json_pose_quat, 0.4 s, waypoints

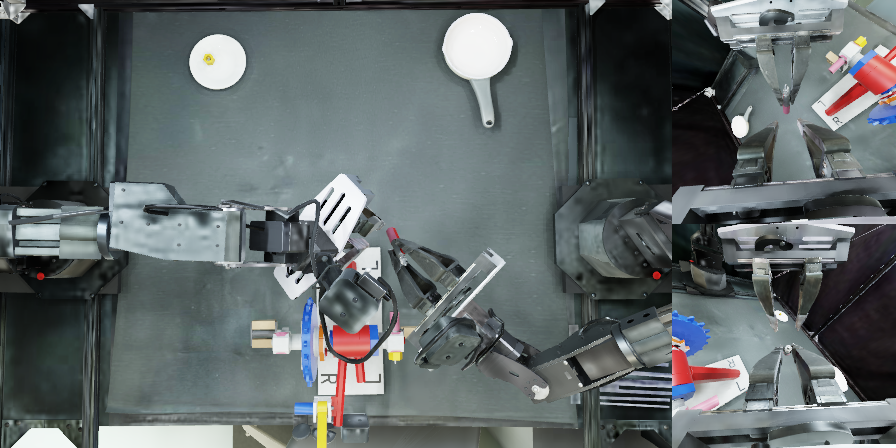R -20 -78 228, 67 70 -24, 72 -52 46, 11. L 2 -39 241, 1 -63 -78, -72 54 -45, 29. Camera -21 -3 832, 6 1 -100, 0 -100 -1
{"right": {"position": [-0.020, -0.078, 0.228], "rotation": [0.098, -0.626, -0.479, -0.607], "gripper": 0.011}, "left": {"position": [0.002, -0.039, 0.241], "rotation": [0.126, 0.367, -0.868, 0.310], "gripper": 0.029}}

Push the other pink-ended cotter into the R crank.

{"right": {"position": [0.004, -0.101, 0.260], "rotation": [0.206, -0.720, -0.295, -0.593], "gripper": 0.000}, "left": {"position": [0.023, -0.047, 0.273], "rotation": [0.194, 0.423, -0.813, 0.351]}}
